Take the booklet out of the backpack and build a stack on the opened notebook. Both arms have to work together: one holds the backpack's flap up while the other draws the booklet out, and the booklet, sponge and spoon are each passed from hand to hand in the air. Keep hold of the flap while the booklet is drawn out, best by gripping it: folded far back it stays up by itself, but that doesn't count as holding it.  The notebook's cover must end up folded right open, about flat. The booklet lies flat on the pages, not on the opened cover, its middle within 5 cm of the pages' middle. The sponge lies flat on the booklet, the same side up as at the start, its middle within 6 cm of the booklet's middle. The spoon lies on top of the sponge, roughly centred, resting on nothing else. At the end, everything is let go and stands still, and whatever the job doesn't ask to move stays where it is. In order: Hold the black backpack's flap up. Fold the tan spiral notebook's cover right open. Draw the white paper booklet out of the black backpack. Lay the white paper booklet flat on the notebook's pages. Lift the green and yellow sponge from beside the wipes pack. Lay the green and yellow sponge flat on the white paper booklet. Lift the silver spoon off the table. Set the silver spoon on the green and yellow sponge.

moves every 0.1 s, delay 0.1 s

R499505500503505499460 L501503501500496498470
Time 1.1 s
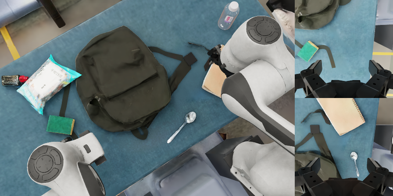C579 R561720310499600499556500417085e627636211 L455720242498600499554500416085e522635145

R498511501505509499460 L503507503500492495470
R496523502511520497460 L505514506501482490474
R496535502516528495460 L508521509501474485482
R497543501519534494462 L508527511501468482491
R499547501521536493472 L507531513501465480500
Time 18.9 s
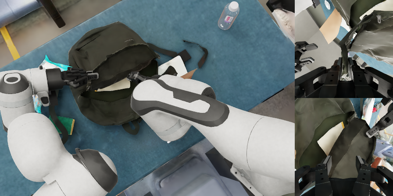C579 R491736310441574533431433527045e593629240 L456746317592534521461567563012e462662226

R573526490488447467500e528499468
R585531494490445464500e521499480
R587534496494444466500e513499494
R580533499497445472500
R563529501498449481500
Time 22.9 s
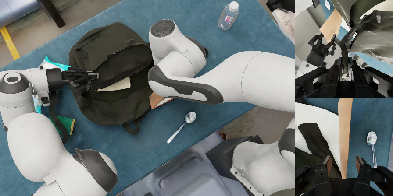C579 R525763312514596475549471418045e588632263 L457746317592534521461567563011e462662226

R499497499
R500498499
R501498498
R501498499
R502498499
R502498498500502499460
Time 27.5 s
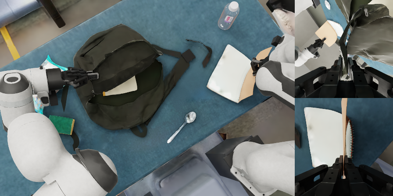C579 R606761323488599504589512457002e616630226 L456746317592534521461567563011e462662226

hold
R498500500
R497500501
R497500501
R497500501
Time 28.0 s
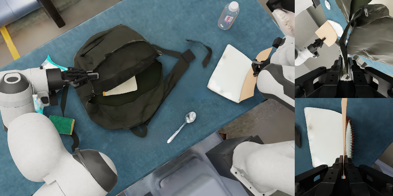C579 R607762322487599506590514458002e617630225 L457746317592534521461567563011e462662226

R498500501
hold
hold
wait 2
R501500500500501503498
R501501499502501506498
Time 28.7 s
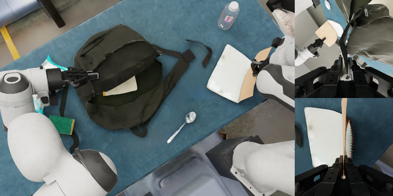C579 R606762322487599506590514459002e617630225 L457746317592534521461567563011e462662226

R504502496505500514498
R505502493508499521498
R508503490511499525498
R509504488513499527498
R507502490512499524498
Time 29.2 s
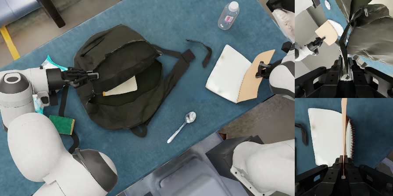C579 R610763321470595511585532459002e624632223 L457746317592534521461567563011e462662226

R503502492510499519498
R497500496506499512498
R493498498503498507498
R493497500502498504498
R494497501501499503498
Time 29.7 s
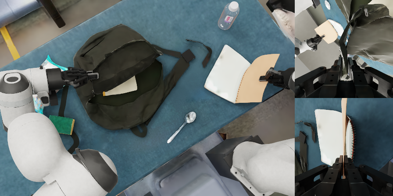C579 R613765318454586519578550463002e632636217 L457746317592534521461567563011e462662226

R496497501501499503498
R497497501501499503498
R498497501
R499497500
R499498501
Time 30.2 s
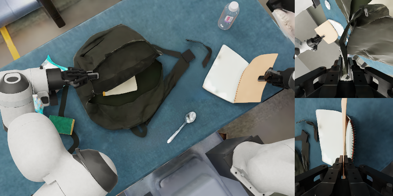C579 R612764318452585519578552464002e633636217 L457746317592534521461567563011e462662226

hold
hold
hold
hold
hold
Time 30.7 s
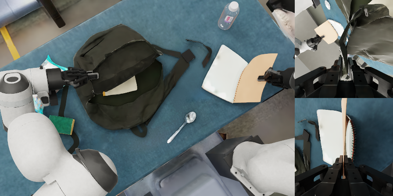C579 R611764318451585519577553465002e633636217 L457746317592534521461567563011e462662226

hold
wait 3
R502501500500501499534
R502501500500501499534
R501501499500501499531
R501501499500501499522
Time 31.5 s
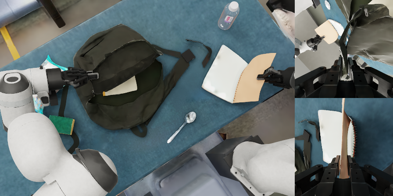C579 R611764319451585520577553465019e633636217 L457746317592534521461567563011e462662226

R501501499500500499513
R501501499
R501501499
R501501499
R501501499
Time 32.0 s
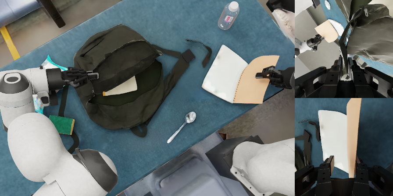C579 R611764319451585520577553465036e633636217 L457746317592534521461567563011e462662226

R501501499
R501501499
R501501499
R501501499
R508504498501500501500
R516506496502499502500
R532519492504498505500
R547530489506497508500
R548542489506498509500
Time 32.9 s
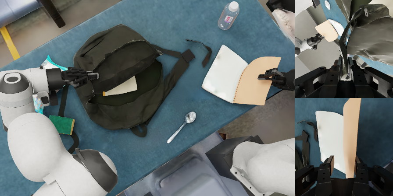C579 R616766317449583522576555466036e635637218 L457746317592534521461567563011e462662226

R543549491504498509500
R536544494502498506500
R532537496501497503500
R535523495
R539512492
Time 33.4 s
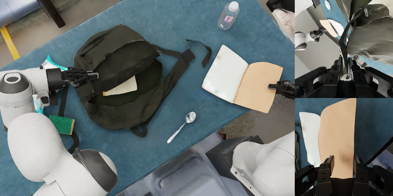C579 R630781312441577525571564469036e647640227 L457746317592534521461567563011e462662226

R536499490e496496506
R532491489e488492502
R522468490
R515449492
R509430494
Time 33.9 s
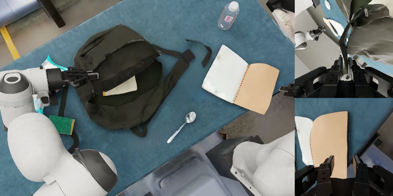C579 R641779310442577526571564471036e645639227 L457746317592534521461567563011e462662226

R507420493e441492446
R505428494e454501445
R505437496
R502457499
R498473499501501503500
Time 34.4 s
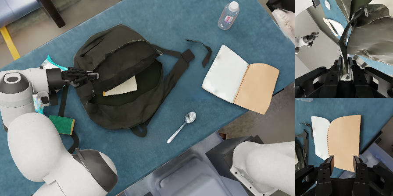C579 R645757308442578524572563471036e628635215 L457746317592534521461567563011e462662226

R496485499
R496491498
R496494498
R496494498
R497494499
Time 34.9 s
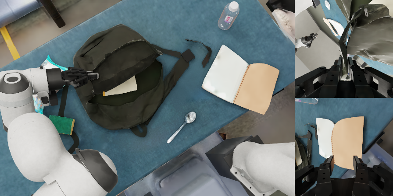C579 R644753308441577525571564471036e626637210 L457746317592534521461567563011e462662226

R499495500
R500496501
R501498501
hold
hold
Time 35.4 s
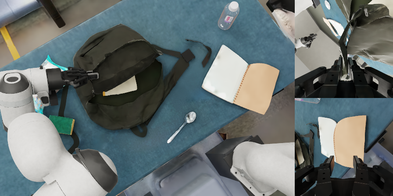C579 R644752308440576525571565471036e627637209 L457746317592534521461567563011e462662226

hold
hold
R494500502495505501489
R488498504491509501489
R473494509482518503492
R460492512476525504500
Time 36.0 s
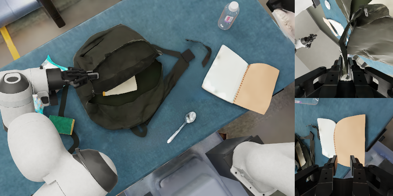C579 R643751309441577523568563463025e626637209 L457746317592534521461567563011e462662226

R451490515471531505500
R447489516469535506500
R446490516468537506500
R447490516468537506500
R447494515468538506500
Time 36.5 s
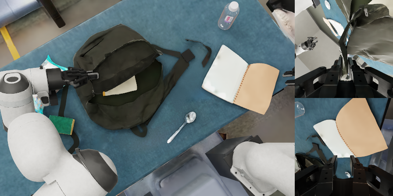C579 R626746315444582514543543421025e619635211 L457746317592534521461567563011e462662226

R447497514468538506500
R447504513468539505500
R447510513468539505500
R446515514468539504500
R446518516468539504500
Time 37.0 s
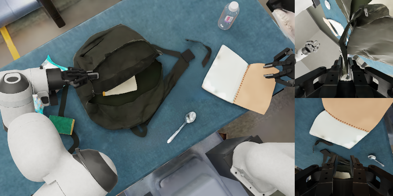C579 R606743320444583507498507400025e614633215 L457746317592534521461567563011e462662226

R447521518468540503500
R447521519468540502500
R448522519468540502500
R448522520469540501500
R447523520470541501500
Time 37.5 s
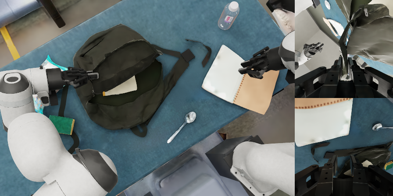C579 R586746324442582501452467418025e611630224 L457746317592534521461567563011e462662226

R447525519470542500500
R446526517470542499500
R446527517471542499500
R444526511473542500500
R442526506476543500500
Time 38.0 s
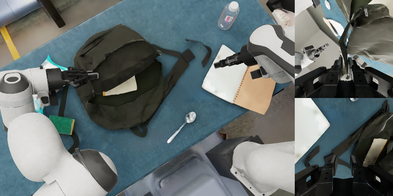C579 R566751329442581500423445468025e607628235 L457746317592534521461567563011e462662226

R436525489483543500500
R431523475489544499500
R428522459493544498500 L500500501
R431522448495544496500 L499500501
R434521444496545496500 L498500503
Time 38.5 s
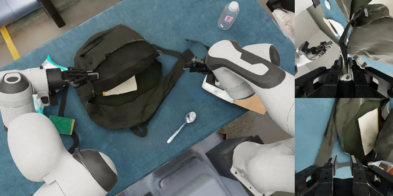C579 R538755324442580517423440521025e602628238 L457746317592534521461567563011e462662226

R435522444497546495500 L498500504
R430525447497547495500e410520490 L498500503
R421530444495550495500e387536463 L498500503
R413541445495549497500e374551449 L499500502
R404554442495548498500e364567440
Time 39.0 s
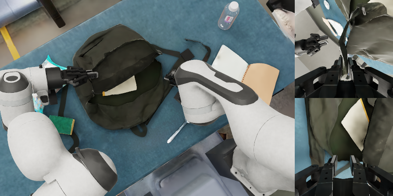C579 R521753315449578537436437544025e593629233 L456746318592534521461567563011e462663227

R402570441496547499500e357583433
R403589442497545499500e352599429
R416602445497542498500e357604434
R430615450497538497500e364607442
R451618458496533495500e380598456
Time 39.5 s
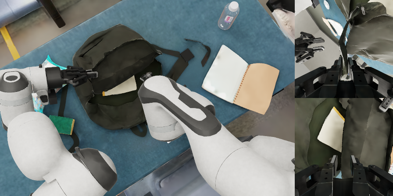C579 R498747310452573549451432554025e576637222 L456746318592534521461567563011e462663227

R472613468495528493500e400586470
R491596481497522493500e424570482
R504565496499516493500
R507528507502511495500
R504504507502506497500
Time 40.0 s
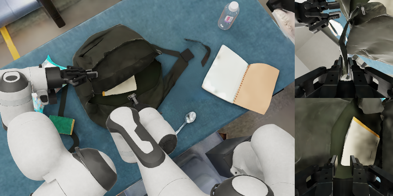C579 R488776300466577554462436567025e551657211 L456746318592534521461567563011e461663227

R502497502500504498500
R503497499500504498500
R504498499500502498500
R503500498
R503501498
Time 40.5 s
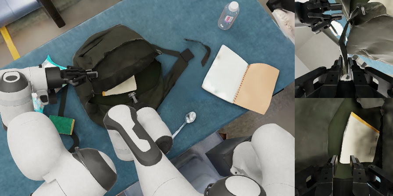C579 R488776302469576557464435567025e549660211 L456746318592534521461567563011e461663227

R503502498
R502502498
R502501498
R501501498
R501501498
R501501498
R502501498
R502502499
R502502499
hold
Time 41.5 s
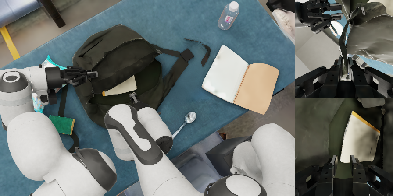C579 R488776301470577557464436567025e549659212 L456746318592534521461567563011e461663227

hold
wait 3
R497504504499501500500
R495508507498502500500
R492514513498503499500
R489517518498504499500
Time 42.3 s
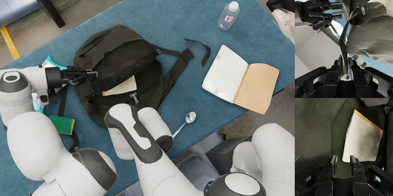C579 R489778301471578556464437569025e548659213 L456746318592534521461567563011e461663227

R488516520498504499500
R490513518500504499500
R492512515501503498500
R493512511502502498500
R494513508502502497500
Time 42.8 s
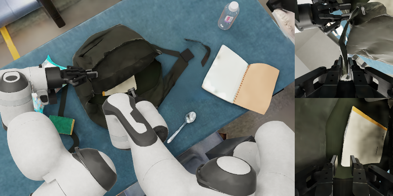C579 R487782306472580553467440573025e544661221 L456746318592534521461567563011e461663227

R495514508502502497500
R496514509502502497500
R497513510503502497500e488520495
R497513510503502497500e488520493
R497510509503501497500
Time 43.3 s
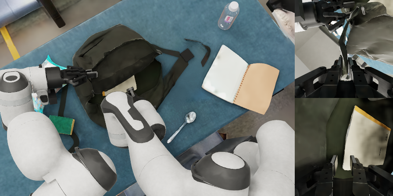C579 R486785307473581552468441574025e542663223 L456746318592534521461567563011e461663227

R497508508504501497500
R498507507504500497500
R499505507504500497500
R498504507504500497500
R498504507504500497500
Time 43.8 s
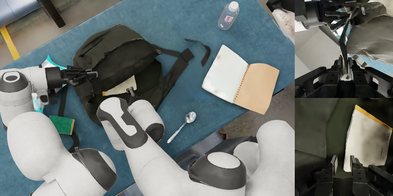C579 R485786307473581553468441574025e541664223 L456746318592534521461567563011e461663227

R499504507504500498500
R499503506503500498500
R500502504
hold
hold
